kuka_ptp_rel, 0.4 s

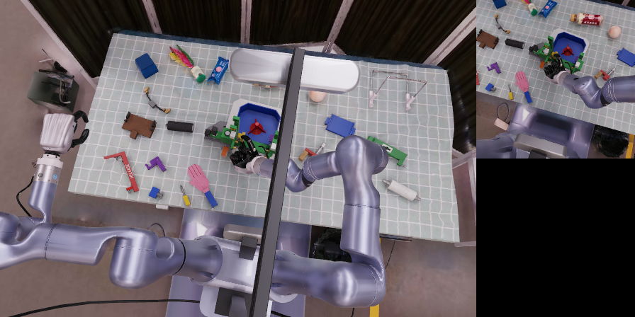R joints 96 -83 10 -100 -146 -24 -69, 396 54 138, 98 17 -8, -9 10 -99, 26, tips -27 95 110, -47 116 136, -41 79 80, -55 82 68, -71 77 58. L joints 0 -47 -5 -88 88 86 -14, 320 500 281, 50 -42 -76, 85 6 52, 19, tips 8 102 117, 30 115 146, 33 77 94, 46 80 80, 63 78 73. Camera 20 15 1177, 28 4 -96, 14 -99 0

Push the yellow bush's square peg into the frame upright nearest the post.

R: PTP_REL {A1 1.13, A2 -0.54, A3 -0.13, A4 0.94, A5 0.95, A6 0.28, A7 0.02}
R: GRIP(3.8)
L: GRIP(24.5)
